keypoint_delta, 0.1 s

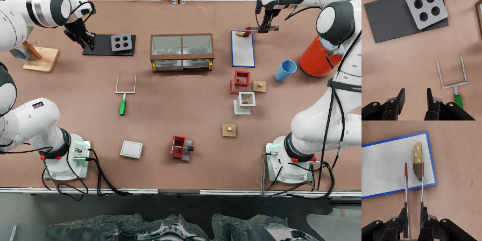R 459 948 916, -5 100 0, 22 1 97, 32. L -434 793 666, 0 100 0, 96 0 -26, 41. Camera 1034, -1 93 36, 100 1 0

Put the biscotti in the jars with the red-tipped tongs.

R500510502501501504499500495 L500500500495500501504500498
